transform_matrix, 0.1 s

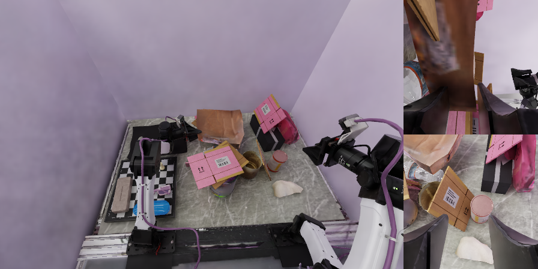R 220 -313 346, 90 26 -34, 28 -96 0, 48. L 491 80 125, 26 -96 0, 0 0 100, 31. Camera -82 72 826, 63 -1 -78, -5 -100 -3
right matrix: 0.329 0.279 0.902 0.220 0.096 -0.960 0.261 -0.313 0.939 0.001 -0.343 0.346; gripper: 0.048
left matrix: 0.964 0.001 0.264 0.491 0.264 0.004 -0.964 0.080 -0.002 1.000 0.004 0.125; gripper: 0.031

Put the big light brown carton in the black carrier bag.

left matrix: 0.964 0.001 0.264 0.490 0.264 0.004 -0.964 0.080 -0.002 1.000 0.004 0.166; gripper: 0.000
